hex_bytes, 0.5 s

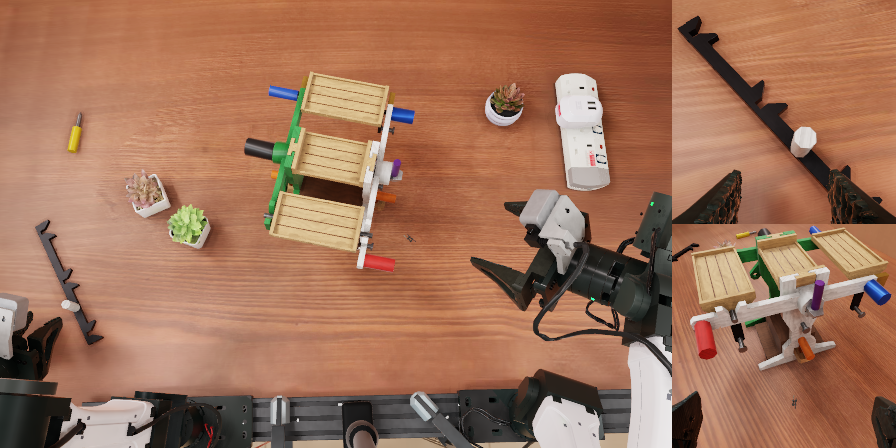R 186 648 186, -73 47 49, 55 -1 84, 79. L -436 818 105, 18 69 70, 97 -1 -24, 39. Camera 880, -1 95 30, 100 1 0

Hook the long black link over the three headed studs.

8028237F47D58377F221580180580D7FE8057FA930
